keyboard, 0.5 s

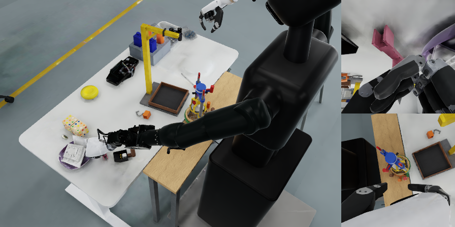R 159 710 1008, -22 87 -45, -69 19 70, 32, tips -15 118 192, -16 176 201, -26 128 150, -48 134 143, -69 139 137. L -312 1098 696, -4 71 71, -100 0 -5, 19, tips 57 135 191, 60 177 200, 60 135 146, 80 139 136, 101 145 128. Camera 1143, 0 78 62, 100 0 0

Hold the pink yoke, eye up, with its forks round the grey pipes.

R> z4 L> r20 x19
